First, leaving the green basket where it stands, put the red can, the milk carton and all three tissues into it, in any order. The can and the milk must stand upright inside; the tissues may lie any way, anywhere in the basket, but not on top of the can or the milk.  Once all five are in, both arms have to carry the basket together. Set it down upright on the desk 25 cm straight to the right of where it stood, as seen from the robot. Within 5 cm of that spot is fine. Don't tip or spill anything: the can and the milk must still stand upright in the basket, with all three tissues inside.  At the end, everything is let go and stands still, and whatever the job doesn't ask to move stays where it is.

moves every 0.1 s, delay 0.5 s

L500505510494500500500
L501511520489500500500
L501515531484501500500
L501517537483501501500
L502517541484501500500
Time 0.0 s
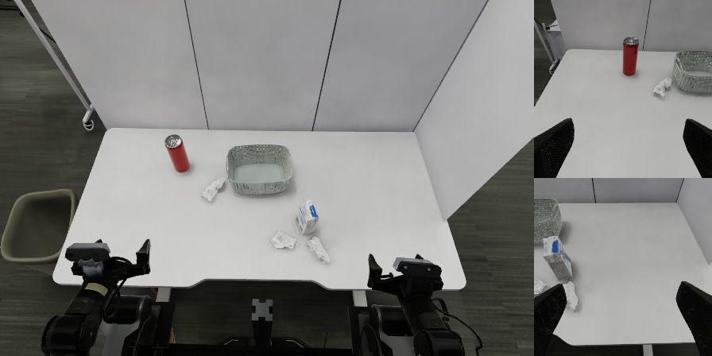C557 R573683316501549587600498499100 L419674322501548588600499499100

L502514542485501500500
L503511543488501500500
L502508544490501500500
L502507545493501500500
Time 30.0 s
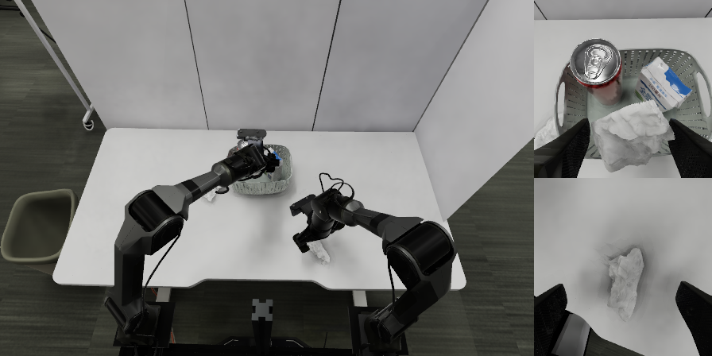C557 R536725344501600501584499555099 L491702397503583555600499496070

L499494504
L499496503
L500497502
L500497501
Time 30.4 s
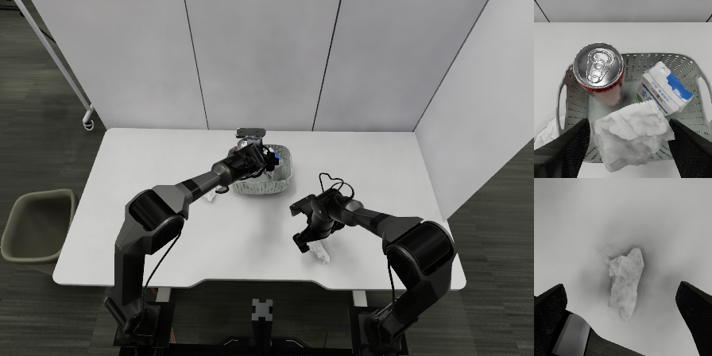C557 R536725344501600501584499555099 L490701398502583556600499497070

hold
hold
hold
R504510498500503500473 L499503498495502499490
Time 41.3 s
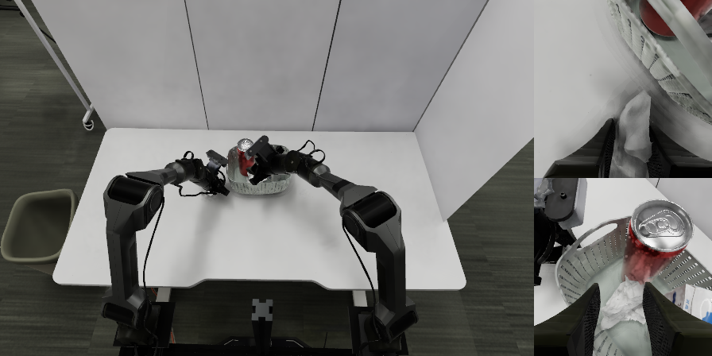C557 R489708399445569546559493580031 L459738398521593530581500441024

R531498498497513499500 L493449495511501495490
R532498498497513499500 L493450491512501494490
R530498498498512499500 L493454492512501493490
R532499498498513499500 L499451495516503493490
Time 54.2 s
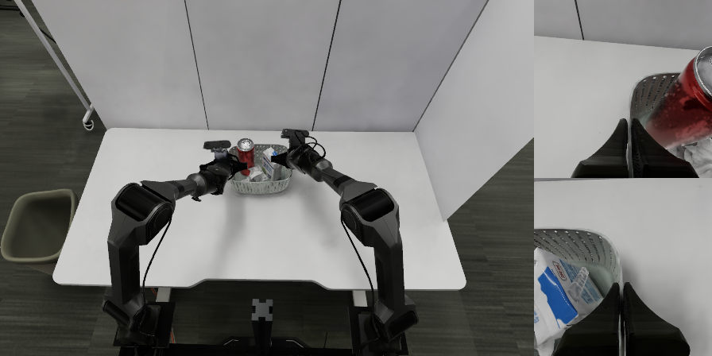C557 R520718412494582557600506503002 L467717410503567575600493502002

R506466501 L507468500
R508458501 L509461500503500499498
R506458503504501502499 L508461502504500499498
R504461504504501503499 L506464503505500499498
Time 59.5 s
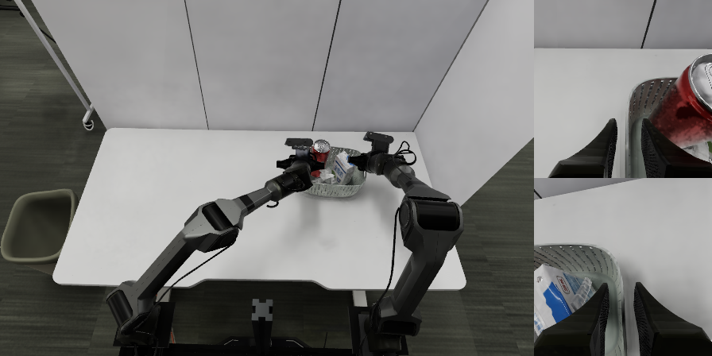C557 R580716408501580561599508487021 L528716412513566574599491490020

R500468487 L496468486
R504452481499500500539 L493455477499500501539
R508445477500500500539 L489451470499500501539
R510450477500500500524 L488459469499500501524
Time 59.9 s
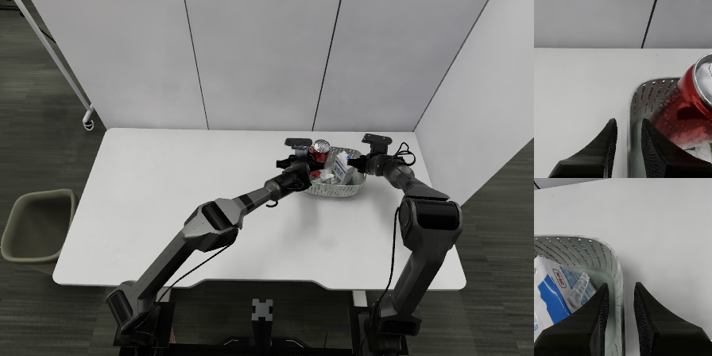C557 R580718407501581559599506490021 L528717412513566574599492490020

R510458478500500500505 L488469472499500501505
R507472484 L491482481
R504481490 L494491488
R502488495 L496497493
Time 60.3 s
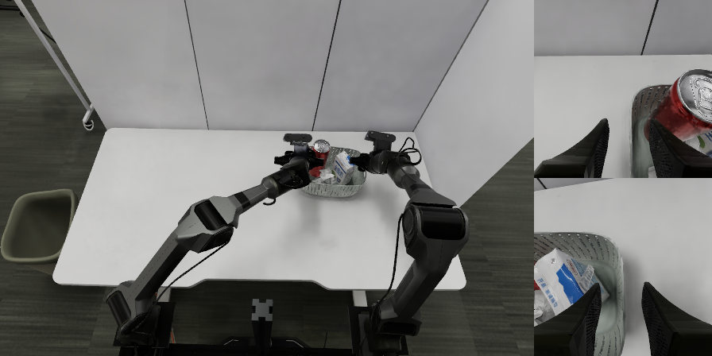C557 R580709403501582557599507489045 L526706408513566574599493489045

R501491497 L497500495
R500492499 L498501496
R500492499 L499500496
R500493499 L499500496
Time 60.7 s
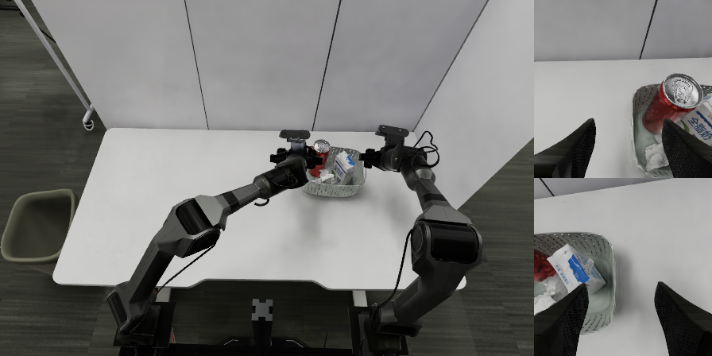C557 R583698397501582557599506489059 L523695401514566574599493488059

R500493499 L500500497
R500494499
R501496500
R501498500
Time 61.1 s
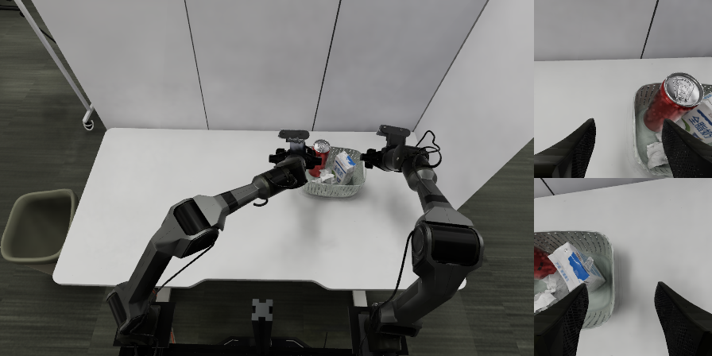C557 R583697396501582557599506490059 L522695401513566574599493488059

hold
hold
hold
hold
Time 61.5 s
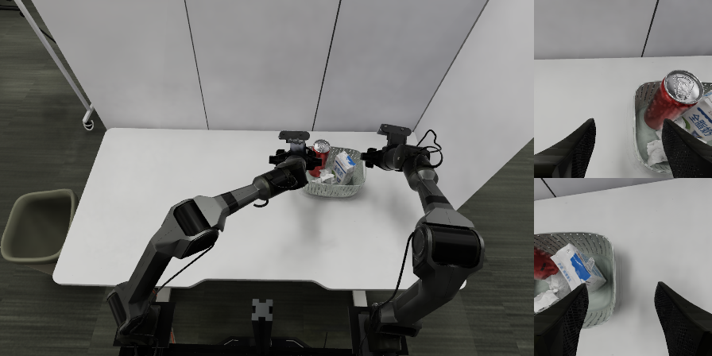C557 R583696396501582557599506489059 L522695400513567573599493489059

hold
hold
hold
hold
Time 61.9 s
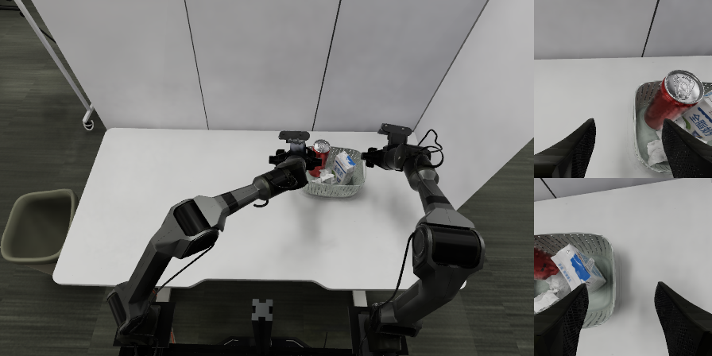C557 R583695396501582557599506489059 L522695400512567573599494489059

hold
hold
hold
hold
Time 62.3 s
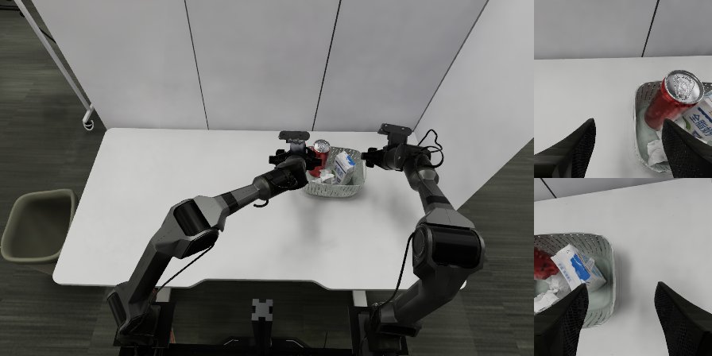C557 R583695396501582557599506489059 L522695400512567573599494489059

hold
hold
hold
hold
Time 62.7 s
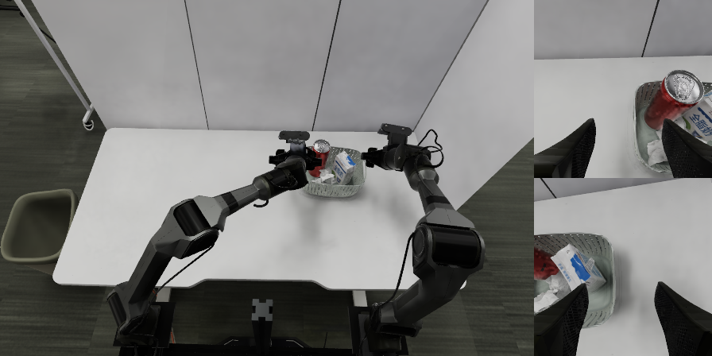C557 R583695396501582557599506489059 L522695400512567573599494489059

done
